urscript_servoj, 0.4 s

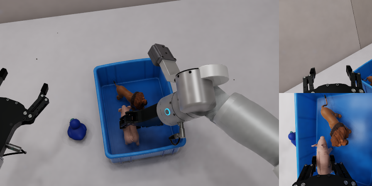R joints 56 11 -56 -61 118 48 -45, 554 5 56, 29 49 -82, 6 -87 -49, 30. L joints -9 36 10 -88 -26 -9 -16, 597 194 217, 87 -47 11, -44 -87 -22, 72. Camera 211 53 750, 51 -10 -85, -20 -98 0
servoj([0.9699, 0.1884, -0.9786, -1.0587, 2.0672, 0.8328, -0.7825]) # right
rq_move(149) # right
servoj([-0.1503, 0.6242, 0.1708, -1.5394, -0.4511, -0.1484, -0.2792]) # left
rq_move(0) # left

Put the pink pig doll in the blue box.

servoj([0.9608, 0.1803, -0.9883, -1.0289, 2.0429, 0.8327, -0.7389]) # right
rq_move(73) # right
